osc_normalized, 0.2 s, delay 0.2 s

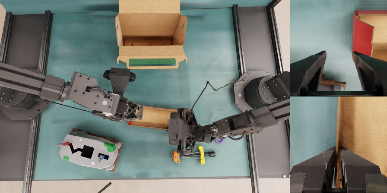R -137 -100 23, 2 53 -85, 100 -6 -1, 2. L -79 83 84, 1 0 -100, -9 -100 0, 34. Camera -137 12 681, 19 -2 -98, 0 -100 2

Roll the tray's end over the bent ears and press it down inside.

[0.000, 0.000, 0.000, 0.000, 0.000, 0.000, 1.00, 0.002, -0.115, -0.016, -0.005, 0.009, 0.011, 0.04]
